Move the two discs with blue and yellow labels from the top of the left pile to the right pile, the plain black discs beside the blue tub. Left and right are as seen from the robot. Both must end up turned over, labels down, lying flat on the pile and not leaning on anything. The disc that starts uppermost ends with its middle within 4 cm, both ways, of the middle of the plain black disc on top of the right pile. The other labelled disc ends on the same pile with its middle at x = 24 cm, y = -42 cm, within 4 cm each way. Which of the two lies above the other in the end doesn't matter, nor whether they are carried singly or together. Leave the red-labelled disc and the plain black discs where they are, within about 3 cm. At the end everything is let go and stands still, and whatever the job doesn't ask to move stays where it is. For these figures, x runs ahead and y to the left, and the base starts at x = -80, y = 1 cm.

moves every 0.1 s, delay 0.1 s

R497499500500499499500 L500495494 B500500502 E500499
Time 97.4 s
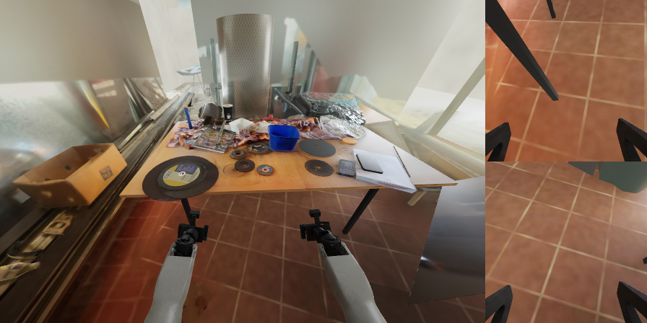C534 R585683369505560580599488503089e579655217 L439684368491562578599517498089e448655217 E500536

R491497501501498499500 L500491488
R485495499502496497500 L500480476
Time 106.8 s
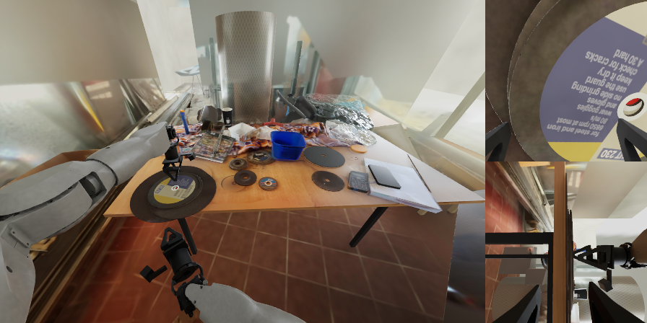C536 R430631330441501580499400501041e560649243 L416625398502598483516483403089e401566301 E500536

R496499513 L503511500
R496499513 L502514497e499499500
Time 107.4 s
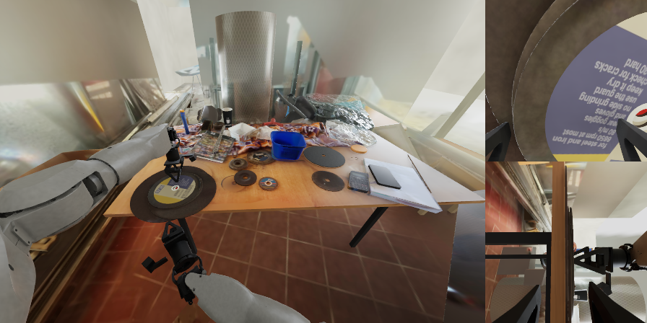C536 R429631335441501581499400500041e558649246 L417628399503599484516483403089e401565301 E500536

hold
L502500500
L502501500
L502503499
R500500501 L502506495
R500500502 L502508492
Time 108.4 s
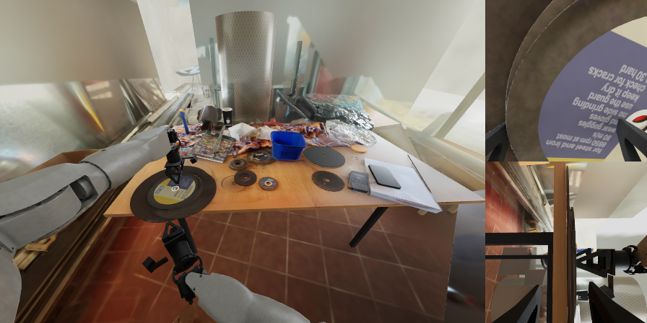C536 R428632335441501580499400501041e558649246 L418628396502599487516487402089e396565297 E500536

R500498501e502498506 L501507469497500499500
R500497500e502498507 L501507469497500499500
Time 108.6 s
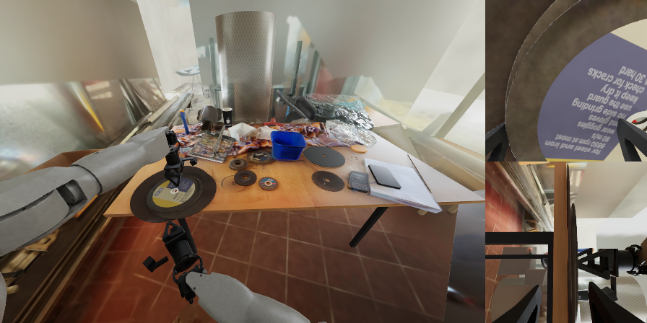C536 R429632335441501581500400501041e558648246 L419628392502599487516487402089e391565294 E500536

R501496503 L501507470496500499500
R501498502 L501507470496500499500
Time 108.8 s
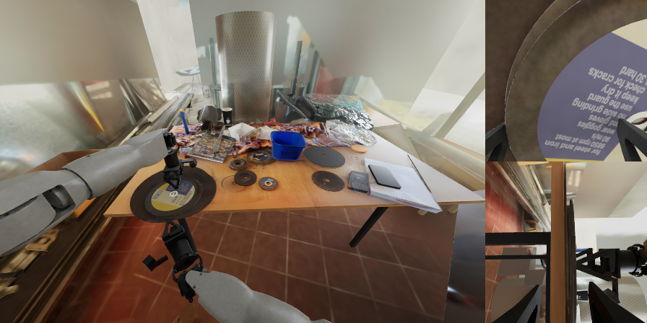C536 R429631336441501581500400501041e558648247 L420628386503599488515487402090e387564290 E500536

L502506469496500500500e482496483
L502507468497500500500e482496483
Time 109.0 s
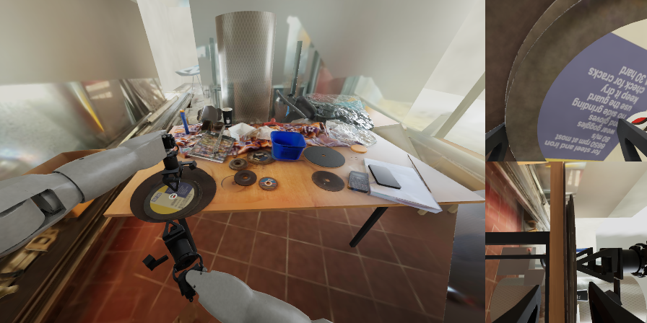C536 R429631336441501581500400501041e558648247 L421628383502599488515488402090e384564288 E500536

L502505467496500499500
L502506467495500498500
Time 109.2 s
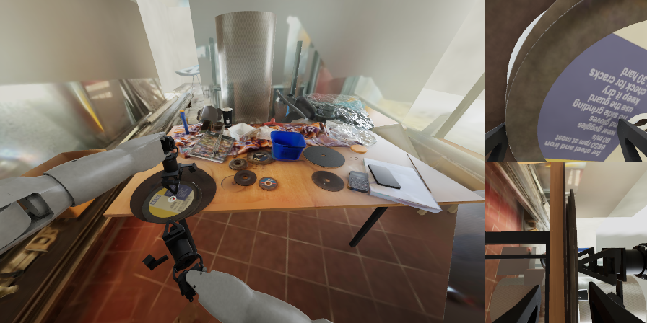C536 R429631336441501581500400501041e558648247 L421628380502599488515488402090e382563286 E500536

L501506470496499499500
L501507474496499500500
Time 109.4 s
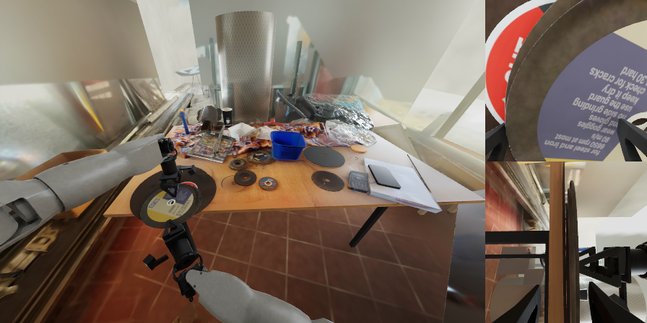C536 R429630336441500581500400500041e558648247 L422628374502599488516487402090e378563282 E500536

L501507477496500499500
L500507482496500499500
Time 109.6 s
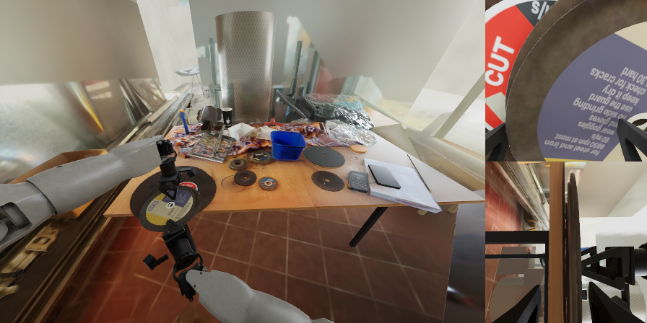C536 R429631336441500581500400500041e558648247 L422628372502599488516487402090e377563281 E500536

L500507483496500499500
L501507483496500500500
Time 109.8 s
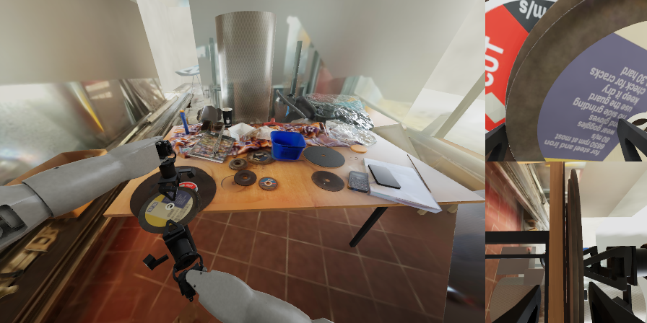C536 R429631336441500581500400500041e558648247 L422628371503599488515487402090e376563280 E500536

L501507481496500500500
L501507481496500499500
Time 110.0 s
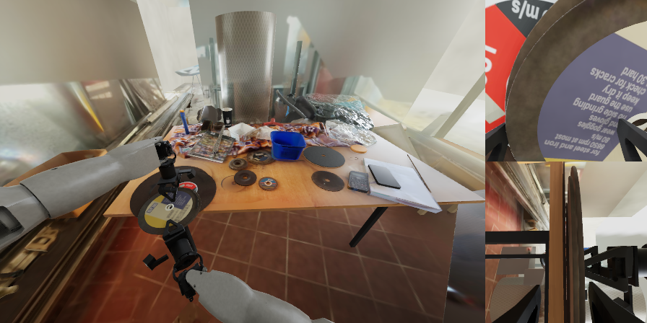C536 R429631336441500581500400500041e558648247 L422628370502599488515488402090e376562279 E500536

L501507481496499499500
L500507482496499499500
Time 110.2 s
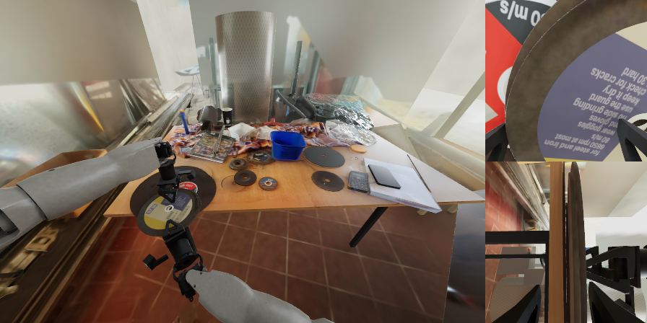C536 R429631336441500581500400500041e558648247 L423628368502599488515488402090e375562278 E500536

L500507485496500499500
L500507488496500499500
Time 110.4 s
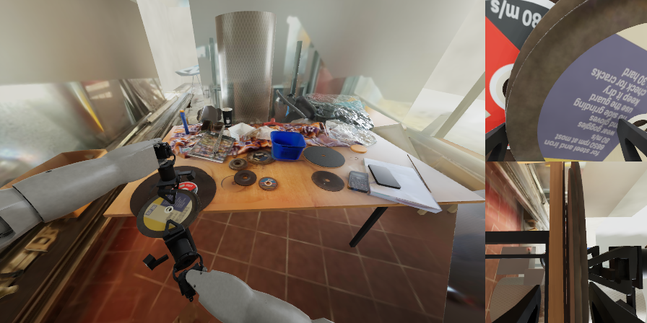C536 R429631336441500581500400500041e558648247 L423628367502599488516488402090e374562277 E500536

L500507489496500499500
L500507489496500499500
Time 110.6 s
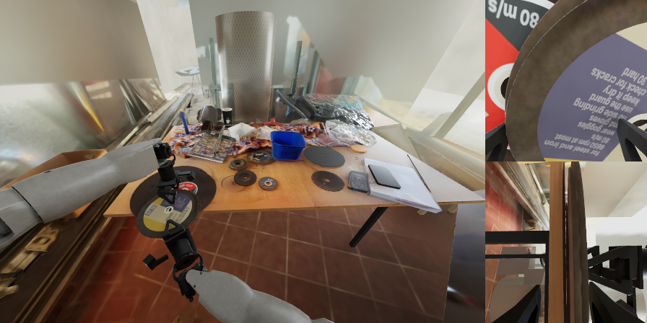C536 R429631336441500581500400500041e558648247 L423628367502599488516488402090e374562277 E500536

L500507489496500499500
L500507489496499499500
L500507489496499499500
L500507489496500499500
R500497500 L500501494496500499500
R500493500 L500497498496500499500
R500494500499500500460 L492483508499500500500
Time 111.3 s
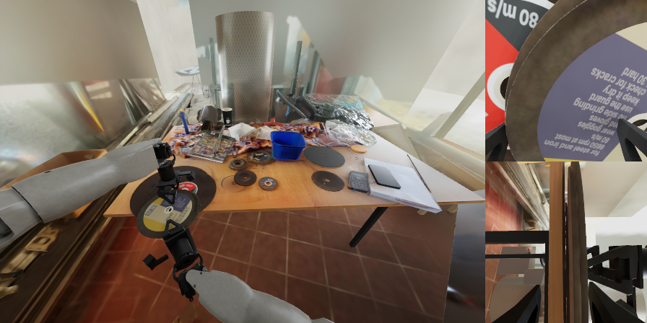C536 R429630336441501581500400501041e558648248 L422628366503599486516485402090e374562277 E500536

R500495499500500500460 L483469520504500501500
R500498500500500500476 L471458528510499502500
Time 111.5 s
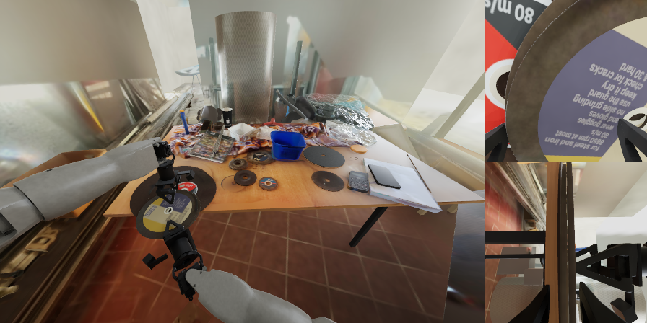C536 R429629336441500581500400500016e558648248 L421627367503599485515485402090e375562278 E500536

R500501500499500500495 L463452532513499502500
R500501500500500500495 L458454528513499502500
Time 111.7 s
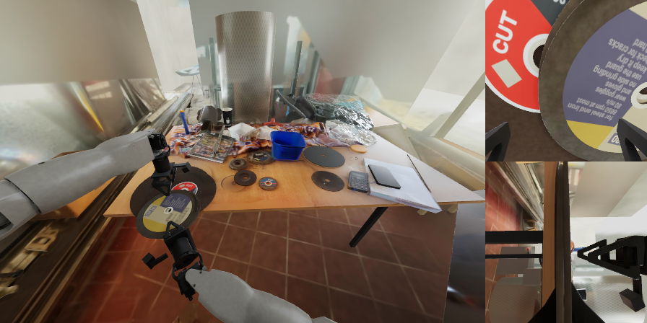C536 R429629336441500581500400500007e558648248 L417618373502600492514491401090e374559278 E500536

R500501499500500500495 L454458527513498502500
R502493500 L457460525513498502500
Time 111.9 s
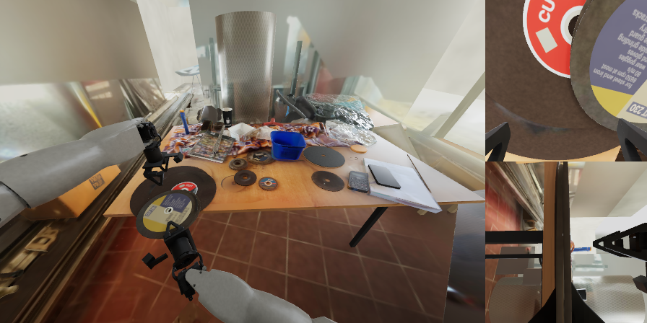C536 R429629336441500581500400500007e558648248 L409609379500600501515501401090e373556277 E500536

R505485502501501502495 L460460525512499502500
R511466505502501506495 L470469518509499502500
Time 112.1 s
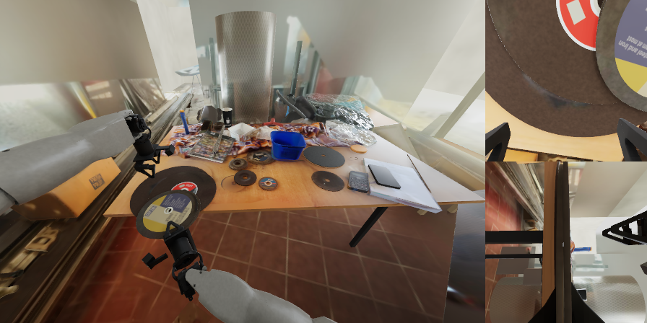C536 R429628336441501581500400501007e559648248 L401602384499600509515509402090e372554276 E500536

R515449506504502509495 L478477513507499501500
R524436512506502515495 L488489505503499500500
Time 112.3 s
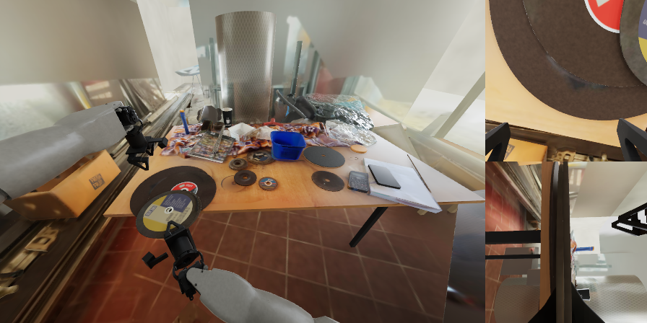C536 R432625337442503581502400505007e560648248 L395595389498599517515517403090e372552275 E500536

R529430514508501520495 L495496501
R531446514506499521495 L497500499
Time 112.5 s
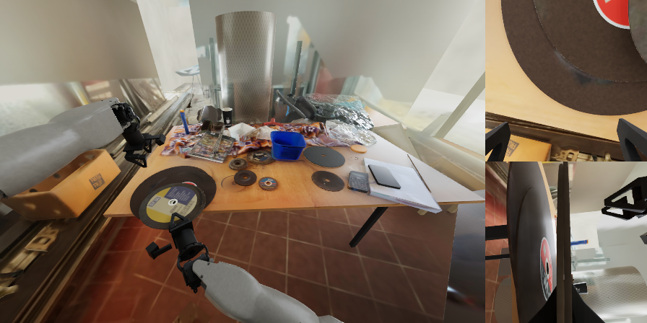C536 R436616340443496582512401503007e561648248 L395594389498598517515517403090e372552275 E500536

R531467512503497521495 L497500499
R531480512501496521495 L498500499
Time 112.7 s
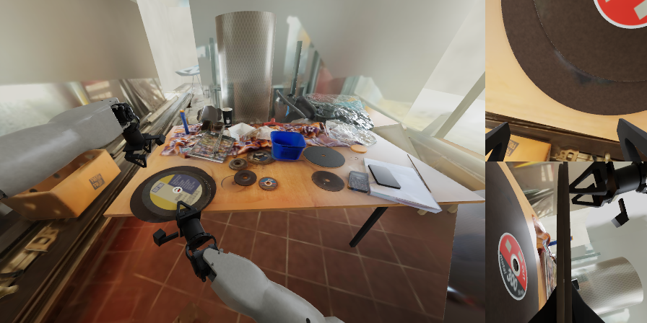C536 R442607344443486581526403501007e562648247 L395594390498598517515517403090e372552275 E500536

R532482512501497521495 L498500499
R531480511501497521495 L498500499
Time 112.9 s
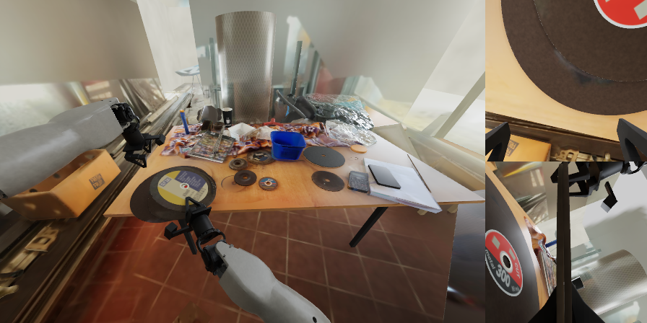C536 R450607348444480580542409506007e564650242 L394594389498598517516517403090e372552275 E500536

R531475512502497521495 Le499495499
R533475513502497521495
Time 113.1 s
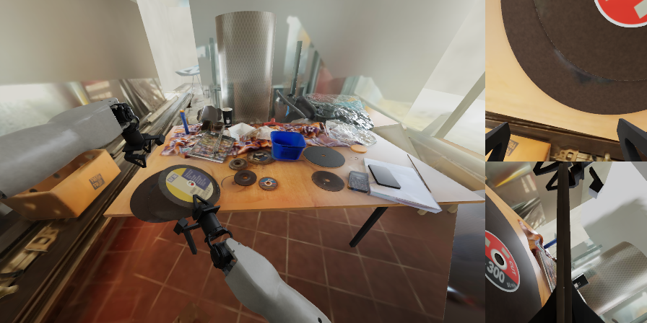C536 R454606350445475579551414508007e564651239 L394595389498599517516517403090e371552275 E500536

R533477513502497521495 L500496501
R533479513501497521495 L501495502
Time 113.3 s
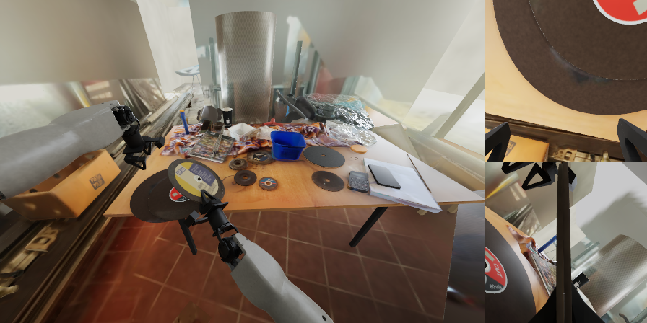C536 R461603353447468579562422511007e565651238 L394595389498599516516516403090e371551275 E500536

R534481513501498521495
R537480512501499522495 L500503500
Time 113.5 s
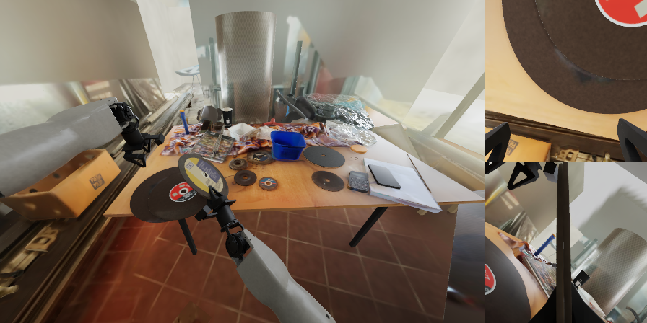C536 R469602358451462578574434514007e565652235 L394594389498598517516517403090e371551275 E500536

R538480510501499522495
R541481509501499522495
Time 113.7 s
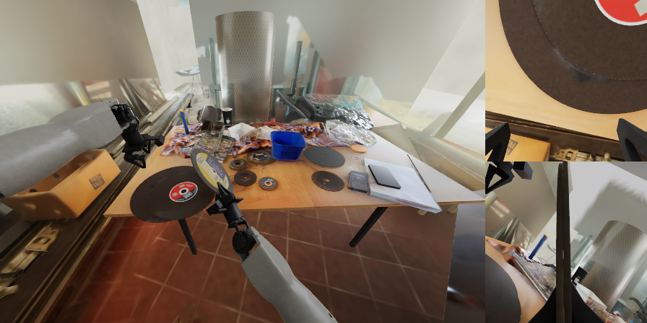C536 R477600361457457579583446516007e564652234 L394595389497599517516517403090e371551275 E500536

R544482509502499522495
R547483509502501522495e502501495
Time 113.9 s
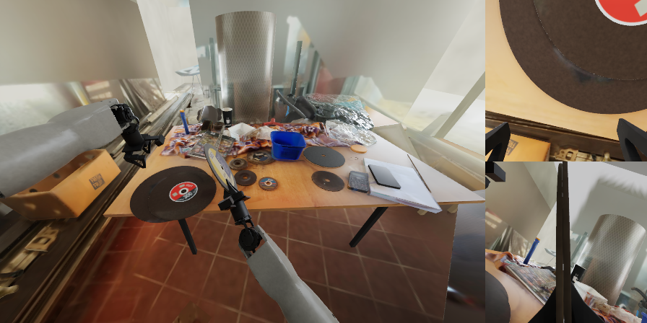C536 R483599362461453579588456517007e564652232 L394594389498599517516517403090e371551275 E500536

R549484509501502521495
R551486507501502520495
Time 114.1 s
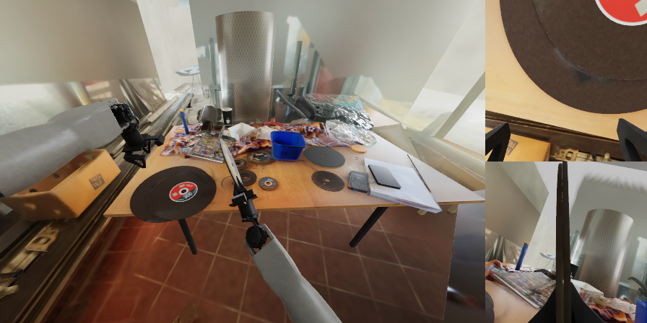C536 R493598365470449580594470516007e564653231 L394594389498598517516517403090e371551275 E500536

R555486506501502521495
R558485504501503521495
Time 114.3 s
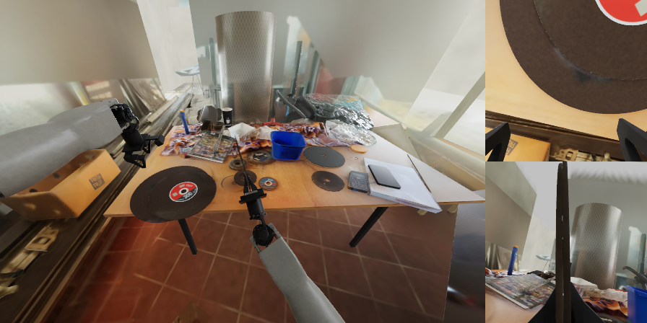C536 R504598368478447582597483516007e565653230 L394594389498599517516517403090e371551275 E500536

R558485503502504520495
R558485502502504520495
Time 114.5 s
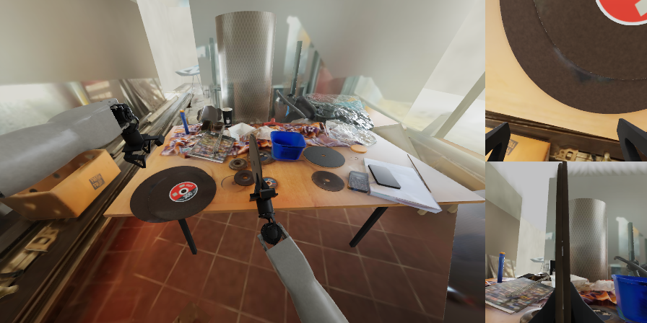C536 R516598370488447584599498513007e565653228 L394594389498599517516517403090e371551275 E500536

R558486502501504520495
R559487502501504519495
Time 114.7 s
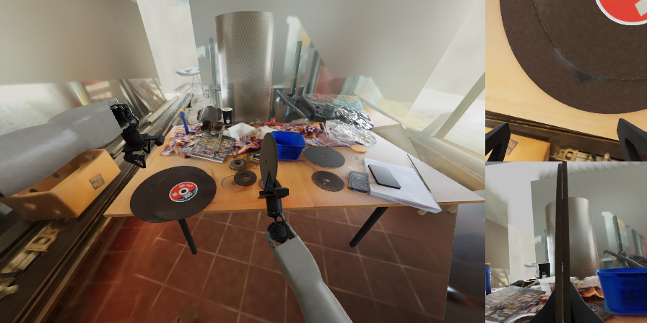C536 R531598372501448586598516509007e565654226 L394594389498599517516517403090e371551275 E500536

R559486501502505519495
R558486501502505519495
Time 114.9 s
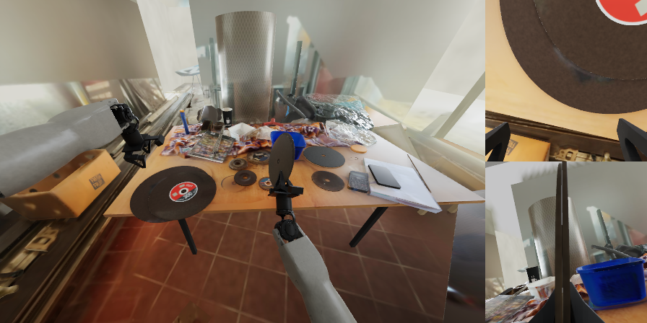C536 R541599373508450586596526506007e565654225 L394594389498599517516517403090e371551275 E500536

R557485502502504519495
R556485502502504518495
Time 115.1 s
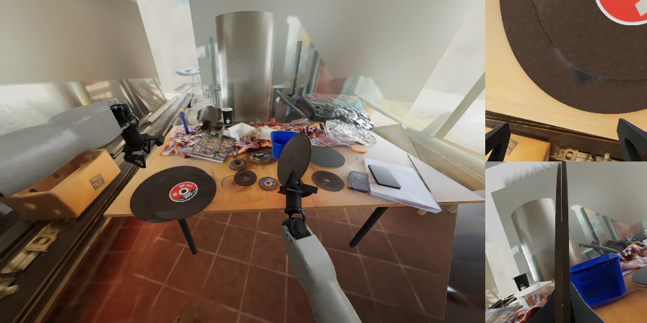C536 R553599374519454587592540501007e565654225 L394594389498599517516517403090e371551275 E500536

R557485502502505517495
R557485503501505517495e505498510
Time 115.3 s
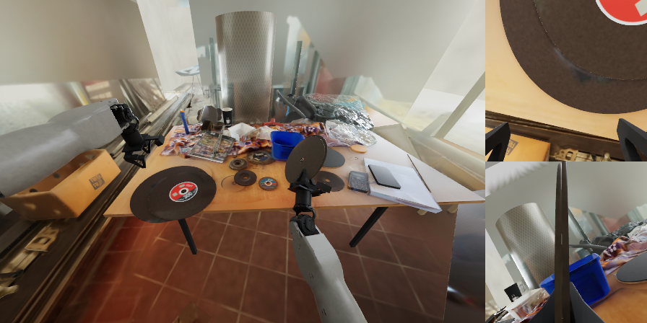C536 R569600376530460587584555496007e564654225 L394595389498599517516517403090e371551275 E500536

R556485504501504518495e506498513
R556481505502504516495
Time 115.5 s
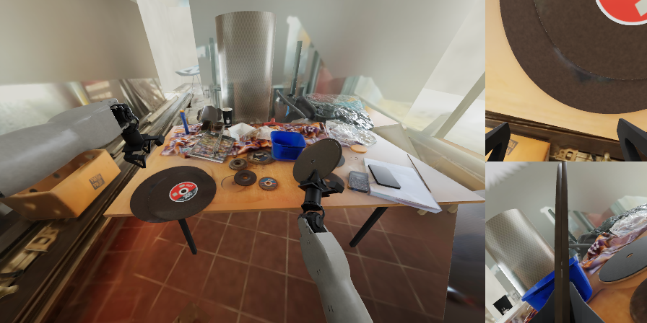C536 R577602377536467587577564492007e565653226 L394595389498599517516517403090e371551275 E500536

R558478504503505516495
R557478505503505517495
